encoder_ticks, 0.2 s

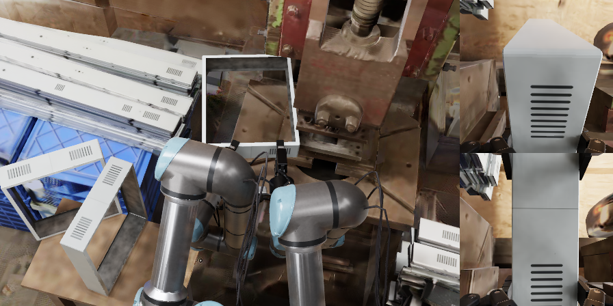R joints 110 -44 121 -259 -97 90, 581 118 300, 97 22 3, -3 0 100, 72. L joints 86 -47 138 -272 -100 90, 550 247 300, 97 -25 2, -2 0 100, 72. Camera -392 69 1784, 53 11 -84, 21 -98 0
3294,1551,3428,-898,947,3070,72,3021,1518,3614,-1047,905,3077,72

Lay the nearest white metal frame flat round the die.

3264,1543,3449,-911,962,3071,55,2979,1515,3615,-1044,935,3077,55
